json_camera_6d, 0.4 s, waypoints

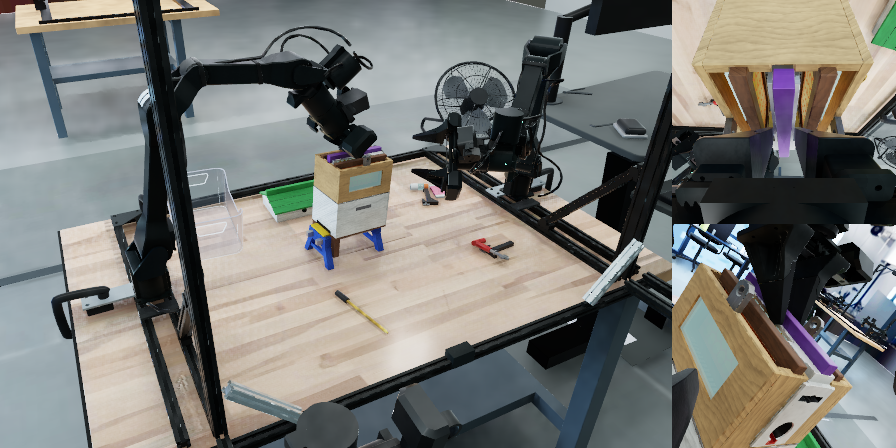R 172 -147 1176, -100 -6 7, 9 -90 42, 79. L 43 -154 1187, 50 52 69, -53 -45 72, 19. Camera 731, 0 -85 -52
{"right": {"position": [0.172, -0.147, 1.176], "rotation": [-0.034, -0.421, -0.906, 0.087, -0.905, 0.417], "gripper": 0.079}, "left": {"position": [0.043, -0.154, 1.187], "rotation": [-0.688, 0.724, -0.050, -0.527, -0.451, 0.721], "gripper": 0.019}}

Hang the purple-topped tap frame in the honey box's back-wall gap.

{"right": {"position": [0.172, -0.148, 1.176], "rotation": [-0.035, -0.430, -0.902, 0.094, -0.900, 0.426], "gripper": 0.080}, "left": {"position": [0.043, -0.150, 1.190], "rotation": [-0.688, 0.723, -0.055, -0.526, -0.446, 0.725], "gripper": 0.007}}
